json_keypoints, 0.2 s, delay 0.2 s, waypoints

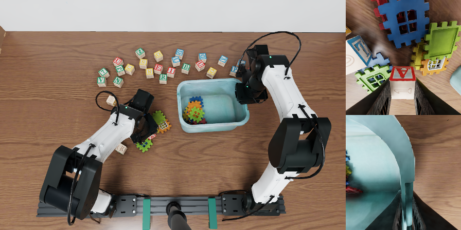R 364 -244 103, -1 1 -100, 6 -100 -1, 13. L 260 111 43, 7 -20 -98, 53 -82 21, 30. Camera 20 37 893, 35 -2 -94, -1 -100 2
{"right": {"points": [365.3, -245.7, 223.1, 362.5, -228.0, 103.4, 364.5, -260.8, 103.0]}, "left": {"points": [251.8, 135.6, 160.5, 273.2, 90.6, 48.5, 246.7, 131.8, 38.1]}}

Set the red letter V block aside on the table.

{"right": {"points": [366.1, -245.8, 223.7, 362.7, -232.0, 103.8, 364.3, -257.7, 103.6]}, "left": {"points": [185.4, 85.0, 187.3, 196.4, 65.1, 67.5, 172.9, 102.5, 67.2]}}
